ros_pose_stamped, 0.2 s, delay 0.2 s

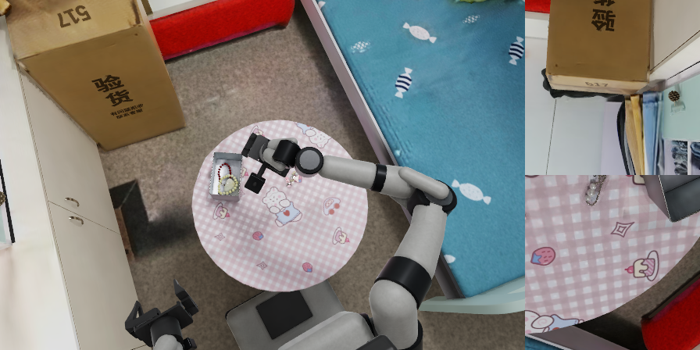R 498 -130 227, 26 0 -97, 79 58 21, 89. L 281 259 378, 78 -1 -62, -3 100 -4, 89. Camera 159 65 1291, 27 -15 -95, -48 -88 0
right_pose: {position: {x: 0.4981, y: -0.1300, z: 0.2270}, orientation: {x: 0.456, y: 0.880, z: 0.060, w: 0.116}}
right_gripper: {position: 0.0885}
left_pose: {position: {x: 0.2810, y: 0.2589, z: 0.3775}, orientation: {x: -0.021, y: 0.900, z: -0.013, w: 0.436}}
left_gripper: {position: 0.0891}

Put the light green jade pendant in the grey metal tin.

finished: true
